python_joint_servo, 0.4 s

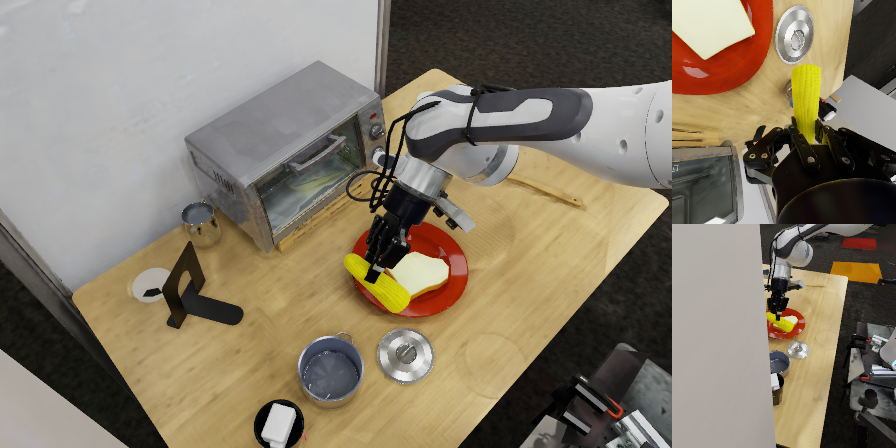R joints -14 15 12 -114 45 113 -78, 566 131 180, -9 69 -72, -74 44 51, 34. Camera 262 486 902, 46 -42 -78, -67 -74 0
arm.servo_j([-0.242, 0.258, 0.204, -1.991, 0.788, 1.971, -1.353])
arm.gripper.move(0.034)

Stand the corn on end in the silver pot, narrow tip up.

arm.servo_j([-0.284, 0.256, 0.261, -2.087, 1.020, 1.936, -1.827])
arm.gripper.move(0.000)
